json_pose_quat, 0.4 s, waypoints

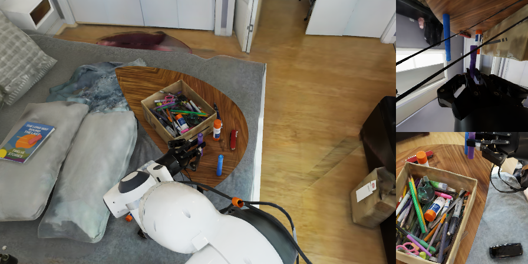R 528 17 149, 57 -82 -8, 82 57 -1, 18. Camera -9 102 949, 59 -9 -80, -14 -99 0
{"arm": {"position": [0.528, 0.017, 0.149], "rotation": [0.600, 0.337, 0.653, -0.316], "gripper": 0.018}}

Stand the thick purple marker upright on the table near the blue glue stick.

{"arm": {"position": [0.522, 0.014, 0.113], "rotation": [0.602, 0.341, 0.648, -0.318], "gripper": 0.000}}
